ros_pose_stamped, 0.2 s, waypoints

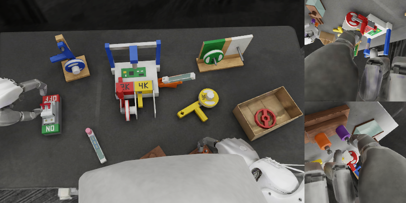R 287 -125 64, 2 62 -78, -100 4 0, 27, tips -40 -75 199, -37 -109 196, -16 -72 106, 1 -77 95, 21 -84 84. L 403 314 229, 18 -37 -91, 95 -15 26, 33, tips -46 74 198, -44 116 198, -17 71 106, 1 78 96, 18 81 87. Camera 158 26 840, 37 0 -93, -1 -100 0
right_pose: {position: {x: 0.2867, y: -0.1253, z: 0.0637}, orientation: {x: -0.654, y: 0.682, z: 0.228, w: 0.236}}
right_gripper: {position: 0.0274}
right_thumb: {thumb_x: -0.0399, thumb_y: -0.0751, thumb_z: 0.1989}
right_index: {index_x: -0.0367, index_y: -0.1092, index_z: 0.1960}
right_middle: {middle_x: -0.0162, middle_y: -0.0721, middle_z: 0.1062}
right_ring: {ring_x: 0.0014, ring_y: -0.0771, ring_z: 0.0945}
right_little: {little_x: 0.0208, little_y: -0.0842, little_z: 0.0842}
left_pose: {position: {x: 0.4030, y: 0.3142, z: 0.2291}, orientation: {x: 0.758, y: 0.616, z: -0.048, w: 0.207}}
left_gripper: {position: 0.0333}
left_thumb: {thumb_x: -0.0456, thumb_y: 0.0740, thumb_z: 0.1985}
left_index: {index_x: -0.0440, index_y: 0.1164, index_z: 0.1982}
left_middle: {middle_x: -0.0172, middle_y: 0.0714, middle_z: 0.1055}
left_ring: {ring_x: 0.0006, ring_y: 0.0781, ring_z: 0.0964}
left_little: {little_x: 0.0183, little_y: 0.0809, little_z: 0.0866}

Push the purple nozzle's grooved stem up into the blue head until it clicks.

right_pose: {position: {x: 0.2865, y: -0.1250, z: 0.0633}, orientation: {x: -0.654, y: 0.682, z: 0.228, w: 0.236}}
right_gripper: {position: 0.0305}
right_thumb: {thumb_x: -0.0397, thumb_y: -0.0755, thumb_z: 0.1988}
right_index: {index_x: -0.0366, index_y: -0.1088, index_z: 0.1959}
right_little: {little_x: 0.0207, little_y: -0.0842, little_z: 0.0841}
left_pose: {position: {x: 0.4028, y: 0.3145, z: 0.2291}, orientation: {x: 0.759, y: 0.616, z: -0.048, w: 0.207}}
left_gripper: {position: 0.0350}
left_thumb: {thumb_x: -0.0451, thumb_y: 0.0750, thumb_z: 0.1982}
left_index: {index_x: -0.0435, index_y: 0.1151, index_z: 0.1978}
